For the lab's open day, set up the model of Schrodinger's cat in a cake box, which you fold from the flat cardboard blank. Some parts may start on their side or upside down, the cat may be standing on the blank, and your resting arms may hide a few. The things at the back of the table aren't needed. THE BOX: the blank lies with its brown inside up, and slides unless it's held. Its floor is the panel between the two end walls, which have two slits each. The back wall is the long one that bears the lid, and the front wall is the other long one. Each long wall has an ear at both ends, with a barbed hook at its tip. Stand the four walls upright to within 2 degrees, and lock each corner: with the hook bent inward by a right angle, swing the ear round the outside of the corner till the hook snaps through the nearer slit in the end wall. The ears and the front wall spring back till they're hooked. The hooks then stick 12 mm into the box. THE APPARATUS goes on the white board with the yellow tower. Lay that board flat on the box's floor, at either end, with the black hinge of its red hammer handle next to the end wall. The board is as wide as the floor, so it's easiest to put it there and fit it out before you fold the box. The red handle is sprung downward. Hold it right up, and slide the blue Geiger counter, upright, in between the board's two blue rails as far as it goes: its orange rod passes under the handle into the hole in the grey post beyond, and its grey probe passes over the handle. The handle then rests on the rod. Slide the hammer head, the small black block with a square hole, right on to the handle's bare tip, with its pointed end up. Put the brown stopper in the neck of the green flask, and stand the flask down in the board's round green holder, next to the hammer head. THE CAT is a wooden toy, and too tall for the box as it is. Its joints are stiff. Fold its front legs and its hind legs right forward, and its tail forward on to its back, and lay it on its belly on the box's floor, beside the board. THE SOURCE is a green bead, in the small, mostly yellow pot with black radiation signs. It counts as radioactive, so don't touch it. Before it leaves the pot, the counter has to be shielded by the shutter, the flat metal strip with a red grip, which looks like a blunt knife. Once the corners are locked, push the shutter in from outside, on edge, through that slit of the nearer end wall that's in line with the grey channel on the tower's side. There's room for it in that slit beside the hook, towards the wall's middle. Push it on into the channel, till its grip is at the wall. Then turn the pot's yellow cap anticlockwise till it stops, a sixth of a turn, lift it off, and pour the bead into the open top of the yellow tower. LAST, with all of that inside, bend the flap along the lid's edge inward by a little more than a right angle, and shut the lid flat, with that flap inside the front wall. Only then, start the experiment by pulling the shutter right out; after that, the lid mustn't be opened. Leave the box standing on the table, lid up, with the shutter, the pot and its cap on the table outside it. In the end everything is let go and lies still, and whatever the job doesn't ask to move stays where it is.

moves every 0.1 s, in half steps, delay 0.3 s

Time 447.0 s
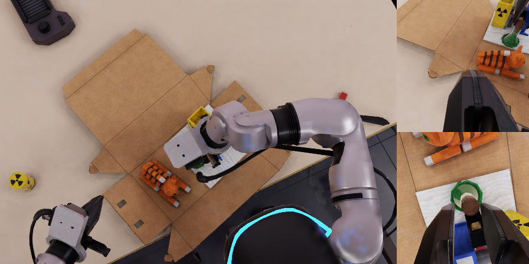C578 R498717288470594483451501587026e552668293 L455698266536550578591499459000e458679190

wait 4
R501468503 L501526483493510506500
R503438504 L504552467485520508500
R505448498 L505546471487518509500
R512458499493506501500 L506550468485518508500
R516456503489512504500 L507560461482522511500
R512464503492510503500 L505548469485518508500
R517478506488516507500 L506550468485520508500
